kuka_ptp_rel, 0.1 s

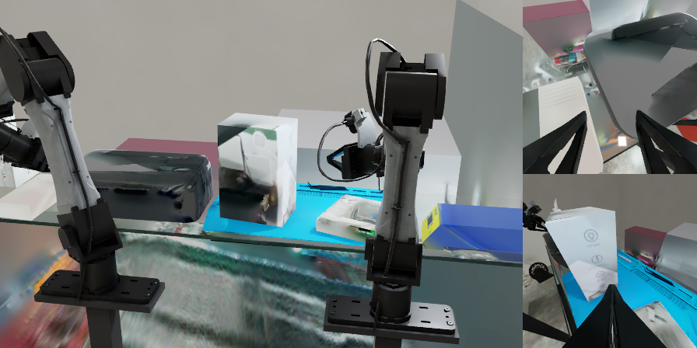R joints -3 81 29 29 -54 -15, 343 -132 161, 58 78 -24, 79 -61 -7, 0. L joints 56 112 81 -50 49 73, 324 500 113, 68 -34 -65, -39 -92 8, 62. Camera -841 -181 580, 92 16 -36, 17 -99 0

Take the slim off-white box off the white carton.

R: PTP_REL {A1 0.56, A2 3.77, A3 -0.38, A4 6.29, A5 -1.26, A6 1.55}
L: PTP_REL {A1 -1.37, A2 -0.80, A3 -1.42, A4 0.12, A5 0.81, A6 0.67}
L: GRIP(53.3)
